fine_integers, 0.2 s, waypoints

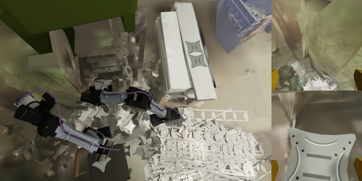R 309 126 776, 76 -15 -63, -20 -98 -1, 93. L 211 433 1016, 73 45 -50, 52 -85 -1, 93. Camera -92 -11 1748, 30 -8 -95, -26 -97 0
30892,12607,77600,27533,-2858,13175,9253,21088,43287,101588,-24157,-6762,-13820,9300

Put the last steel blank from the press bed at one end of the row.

30889,12535,76391,27389,-2706,13085,9296,21097,43282,101592,-24147,-6749,-13848,9300
